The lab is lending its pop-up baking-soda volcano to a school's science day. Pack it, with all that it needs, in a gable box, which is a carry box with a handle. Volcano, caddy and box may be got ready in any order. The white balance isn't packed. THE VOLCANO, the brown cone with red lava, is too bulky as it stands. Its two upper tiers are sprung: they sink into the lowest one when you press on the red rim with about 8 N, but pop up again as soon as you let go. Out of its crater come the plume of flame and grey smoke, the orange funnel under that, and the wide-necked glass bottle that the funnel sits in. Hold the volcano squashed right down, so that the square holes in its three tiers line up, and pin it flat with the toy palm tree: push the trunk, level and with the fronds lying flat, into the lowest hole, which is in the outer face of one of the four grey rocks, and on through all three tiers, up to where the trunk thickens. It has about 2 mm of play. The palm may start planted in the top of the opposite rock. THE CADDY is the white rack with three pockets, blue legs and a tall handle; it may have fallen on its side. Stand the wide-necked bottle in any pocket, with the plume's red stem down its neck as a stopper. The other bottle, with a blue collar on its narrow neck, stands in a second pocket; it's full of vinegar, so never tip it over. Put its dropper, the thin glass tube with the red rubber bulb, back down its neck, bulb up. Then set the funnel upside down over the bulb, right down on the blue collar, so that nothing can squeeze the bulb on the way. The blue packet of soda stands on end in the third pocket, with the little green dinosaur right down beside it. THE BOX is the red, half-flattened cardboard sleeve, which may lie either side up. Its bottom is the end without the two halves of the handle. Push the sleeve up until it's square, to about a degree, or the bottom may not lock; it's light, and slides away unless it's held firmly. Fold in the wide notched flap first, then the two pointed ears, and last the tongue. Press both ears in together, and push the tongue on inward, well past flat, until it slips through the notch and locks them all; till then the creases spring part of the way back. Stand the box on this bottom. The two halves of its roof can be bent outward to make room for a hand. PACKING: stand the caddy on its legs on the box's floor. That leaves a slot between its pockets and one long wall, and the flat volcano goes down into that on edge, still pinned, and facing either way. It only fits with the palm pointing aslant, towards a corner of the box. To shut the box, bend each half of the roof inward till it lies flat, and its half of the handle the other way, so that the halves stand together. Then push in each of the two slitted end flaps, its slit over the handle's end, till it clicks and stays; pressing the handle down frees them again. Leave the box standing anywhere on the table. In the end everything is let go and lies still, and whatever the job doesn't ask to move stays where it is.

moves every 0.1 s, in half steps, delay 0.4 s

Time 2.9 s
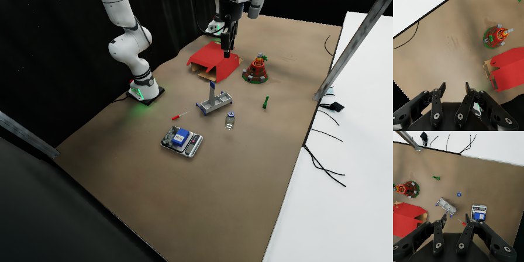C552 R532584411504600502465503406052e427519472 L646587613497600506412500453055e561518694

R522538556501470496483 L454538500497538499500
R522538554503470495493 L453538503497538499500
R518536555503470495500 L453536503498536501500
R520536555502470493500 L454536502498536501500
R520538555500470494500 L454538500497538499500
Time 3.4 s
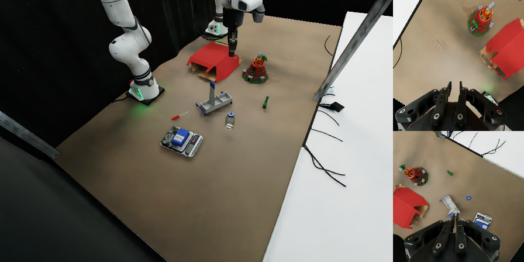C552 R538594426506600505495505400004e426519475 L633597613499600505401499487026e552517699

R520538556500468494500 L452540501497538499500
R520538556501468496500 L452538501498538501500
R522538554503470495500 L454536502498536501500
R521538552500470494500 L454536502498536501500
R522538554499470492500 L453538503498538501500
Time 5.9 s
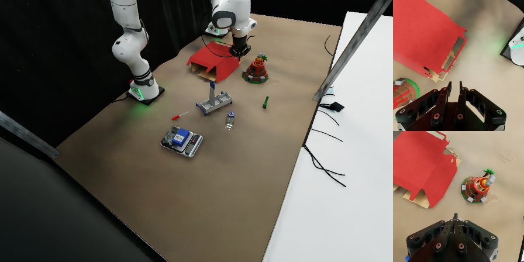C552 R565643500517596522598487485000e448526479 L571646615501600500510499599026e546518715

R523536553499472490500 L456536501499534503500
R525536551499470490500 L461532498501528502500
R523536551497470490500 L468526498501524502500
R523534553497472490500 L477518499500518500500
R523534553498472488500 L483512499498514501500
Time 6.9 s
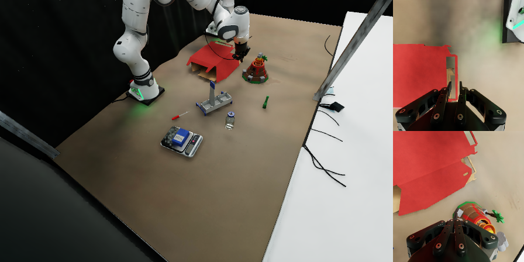C552 R575661528521594528588470537000e466538480 L553660615500600500558500581026e550517705

R521532546497476490500
R513518527500486494500
R511516522500488494500
R512514524498484492500
R512520532498486494500
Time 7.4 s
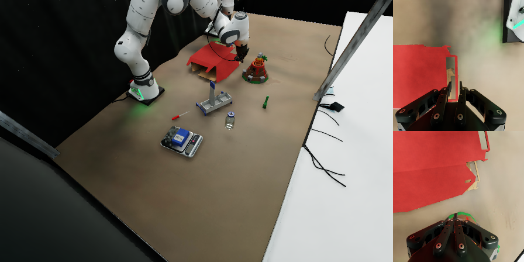C552 R580671542522593530572464558000e475547482 L553661615500600500559500581026e550517705

R509514520499492496500
R509508510499494496500
R507506510499492496500
R507510517499492496500
R507510515499494498500
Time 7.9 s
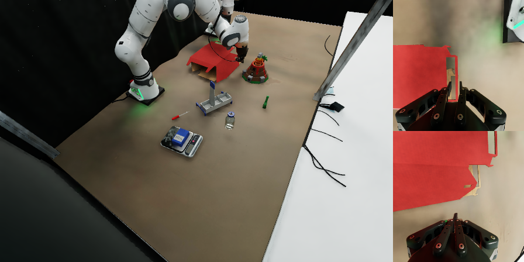C552 R582675548523592532563461567000e479553484 L553661615500600500559500581026e550517705

R505506509499496498500
R505506509499494498500
R506508511499494496500
R506508513499496498500
R504504507
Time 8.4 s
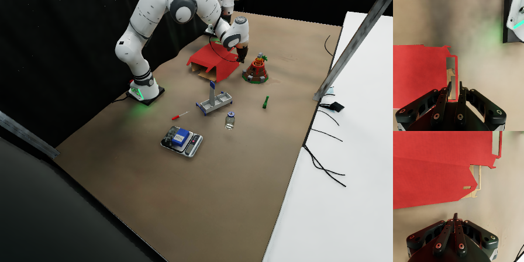C552 R584677552524592533558460571000e481556485 L553661615500600500559500581026e550517705

hold
hold
hold
hold
R490512507 L502520499
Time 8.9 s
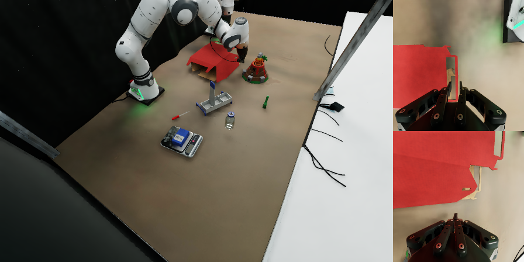C552 R585679554524591533554459573000e482558486 L553661615500600500559500581026e550517704

R482520516500498500500 L503536501
R483522518 L503538501502498499500
R489516512 L504526499
R493512504 L503516497
R492510507 L502520499
R492510509 L502518499
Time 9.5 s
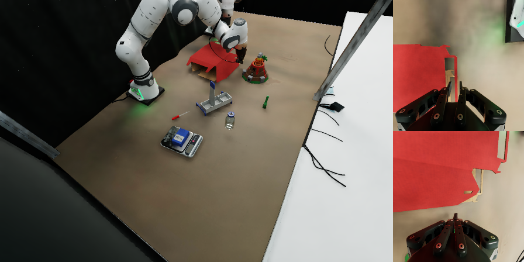C552 R582681555523592533554460574000e482558487 L553664616499600500559500581026e551517701

R496508506 L502512499
R495508504 L502504499499500498474
R495510504 L502500499499500498474
R492512507 L502500499500500500477
R496508506 L502500499500500500486
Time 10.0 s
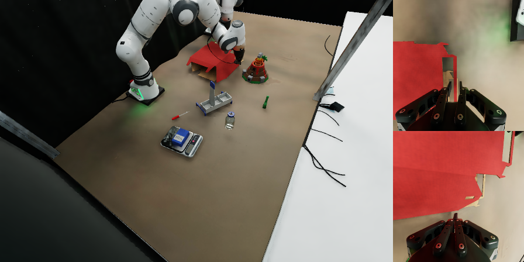C552 R580684558523591533554460574000e483559488 L553670616500600501558500581026e552517693

L502500499500500500491
L502500499500500500491
L502500499500500500491
hold
hold
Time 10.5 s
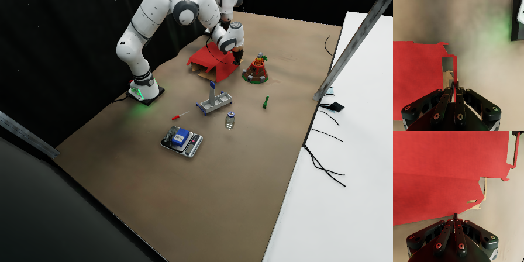C552 R578686559523591533554460574000e483560489 L553671615500600500559500581009e552517693

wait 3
L503494497
R500500500 L509490495
R501500497506500504500 L516482491
R500500500510500511500 L521476487
R500500500512498517500 L524474482
R501500502512498517500 L527476481
R499500504512498517500 L529478480
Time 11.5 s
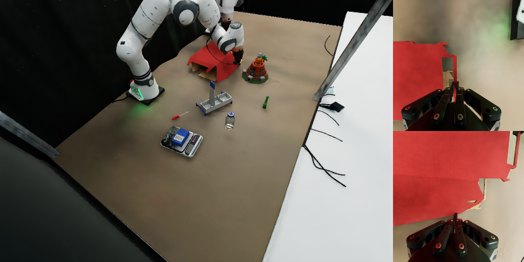C552 R579686559524591533554459574000e483560488 L554670615500600501559500581009e552517693

R498500507514498517500 L531478479
R494500508514498517500 L526482483
R493500511514498517500 L525484486
R486500515512498517500 L518488490
R481500519512498517500 L514490491
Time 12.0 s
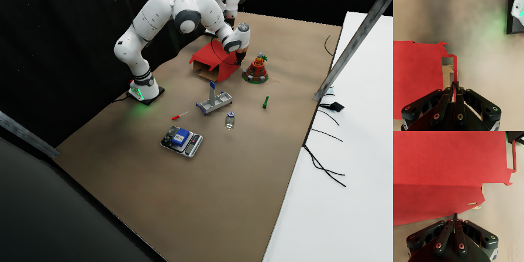C552 R580686557512590542560460569000e486564481 L560664610500600501559500581009e553517695

R477500520513498515500 L511492494
R479500519513498515500 L511492494
R483500514511498513500 L511494494
R487498513510498511500 L509496495
R489498512506498506500 L507498496
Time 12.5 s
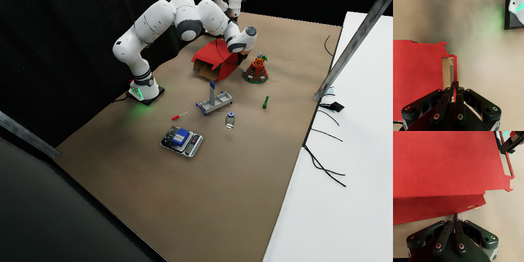C552 R578685559500586551565462565000e488570476 L564662607500600501559500581009e554517695

R489498512 L507500496
R496468506 L506500498
R504438501 L504500499
R510418491
R506446492
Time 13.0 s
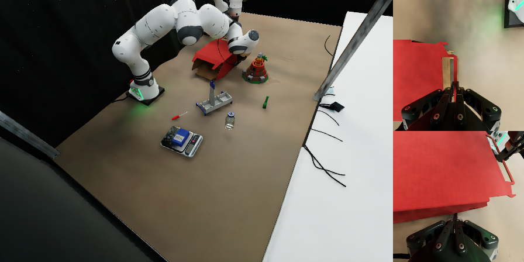C552 R575686561492582556568463563000e489573474 L565661606500600500559500581009e554517695

R498458494501504504500 L484500509500492500491
R494448496499508504500 L468500519500484500491
R494422489497510503500 L456498527500480500491
R491444492499506503500 L471496520500488500491
R486458494497510503500 L475498519500488500491
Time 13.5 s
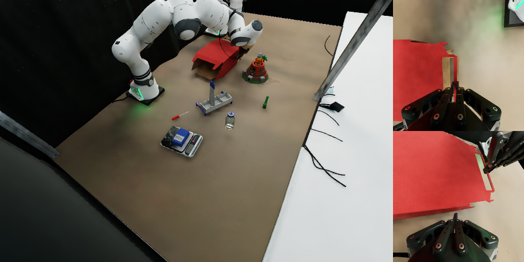C552 R576672560492582556568464563000e486565473 L566661606500600501558500582009e554517695

R481456493496518506500 L465500522500482500491
R477430488494520506500 L454500527500480500491
R470434493494522508540 L445498532498476501491
R470458493495526512540 L442498535498472501491
R471478495496530514540 L434498538499472498491
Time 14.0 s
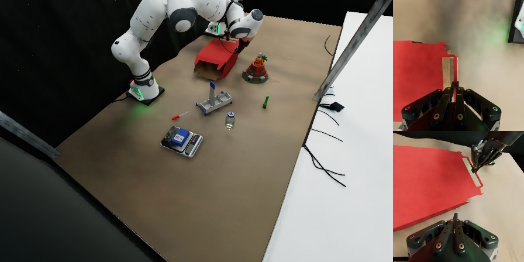C552 R574659558495584554576468557000e480556472 L558661611500600501545499589009e551517700

R472478497499530515540 L435498533499472498491
R472484498501530516540 L435498527500470500491
R474488498501532516540 L435500525501468502491
R474494498500530515540 L433500521500466500491
R473494500500530515536 L432500518500466500491
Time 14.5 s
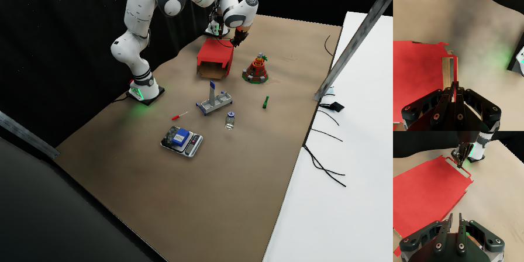C552 R568646556499586551590479538027e471543474 L543661619500600500522500597009e547517709

R473496500501530516526 L428498513500468500491
R476498497501530516517 L430498510500468500491
R475500500501530516507 L428500506500466500491
R475502500500532515500 L430502504500466500491
R473502502500532515500 L429502495500466500491
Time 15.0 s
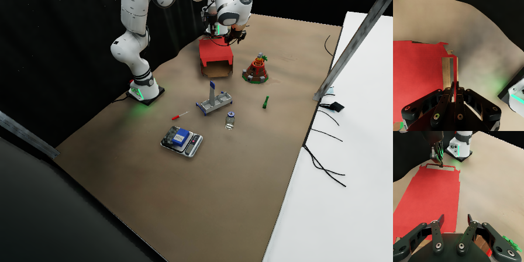C552 R561644556500586551599494510074e464536476 L526661624500600500492500600009e544518714

R475500502500530515500 L432500490502464499491
R475500502499530517500 L434500484502464499491
R477502499499530517500 L436500483502464499491
R475502502500530515500 L439502480499462498491
R475502502500530515500 L440502475499462498491
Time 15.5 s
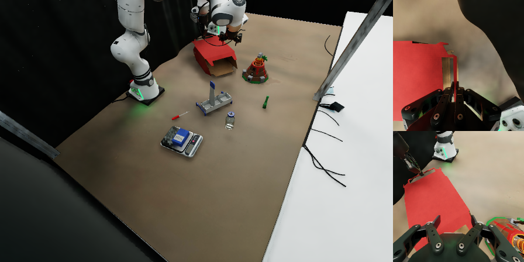C552 R554645556502586551598510480086e458532478 L508660624500600500461500592009e541518711

R473500500501530516500 L442502470499464498491
R473500502501530516500 L445502467500464500491
R475500500500530515500 L453502465502464499491
R475502502499532515500 L454502462502464499491
R475502502499530515500 L457500459501466497491
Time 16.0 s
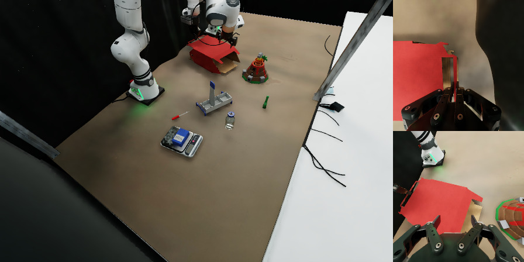C552 R547646555503587550585524454086e453528481 L491660619500600500431500573009e539519698

R478502503500526515500 L465500463499470498491
R485500500501518510500 L478500478499480498491
R496512501501506502500 L482500485499484498491
R501522502 L482500485499482498491
R501528502 L483502480501484497491
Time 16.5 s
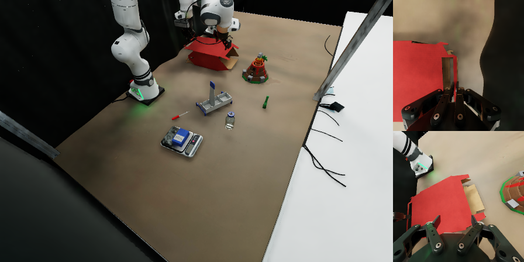C552 R541646555503587549564535432086e448525484 L478661609499600500411499546009e545521677

R503516501 L493502490501492497491
R503508501 L496502493499494498491
R501510504 L494500496500494500491
R503516503 L491500492500494500491
R503512501 L494500496
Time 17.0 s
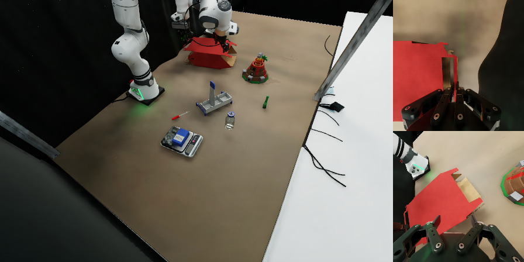C552 R539651555504587549559537429086e449526484 L474661604499600500405499532009e546524669

R503508501
R503508503
R503512503
R503508501
hold
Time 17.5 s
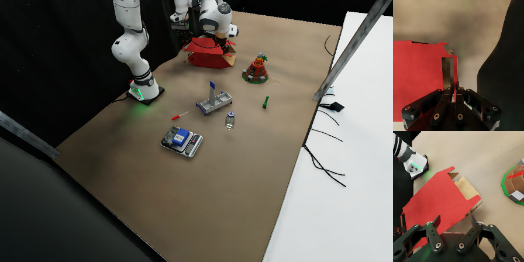C552 R539654555504587549559537429086e451527483 L472661602499600500404499528010e545525667

R501496502
hold
hold
hold
hold
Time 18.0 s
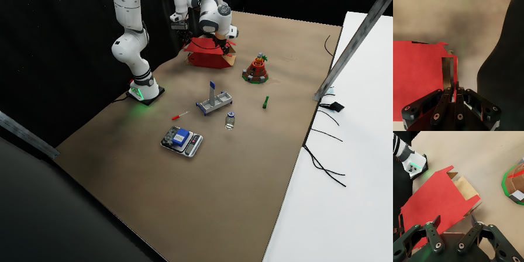C552 R539655555504587549559537429086e452528483 L472661602500600500404500528010e545525667

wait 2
R501518502
R503532501500502500500
R504538501
R504524499
R502514499
R500514500
R500520500500502500500
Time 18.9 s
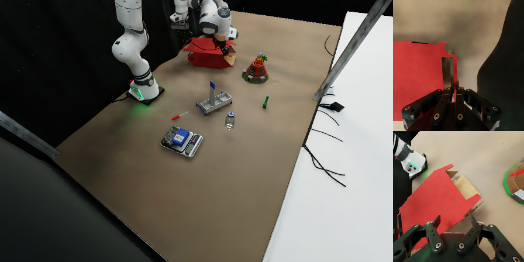C552 R539659556504587549559538428086e454529483 L472661602500600500404500528009e545525667

R500518500
R500516500
R497516499
R497514497
R499512498
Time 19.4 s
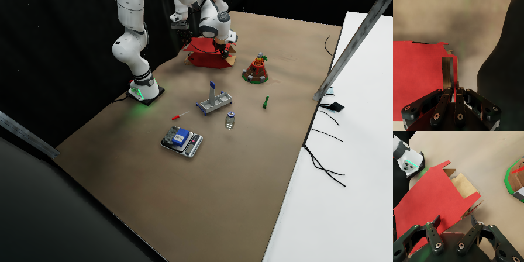C552 R539663556504587549558538428086e457531482 L472661602500600500404500528010e545525667

R499510498
R499510498
R499510498
R499510498
R499510498
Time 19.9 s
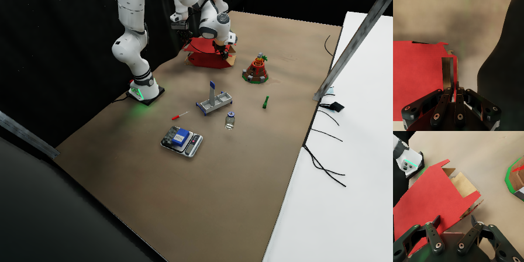C552 R539665556504587549558538428086e458532482 L472661602500600500404500528010e545525667

R499510498
R499510498
R499510498 L502482499505500515491
R499510498 L504462499510500530491
R499510496 L510452499511500541491
R497510497 L515454500510500537491
R497510497 L518458498510500537491
R497510497 L520458498512500538491
R497510497 L524460496512500538491
R497510497 L528462495512500536491
R497510497 L530468495510502537491
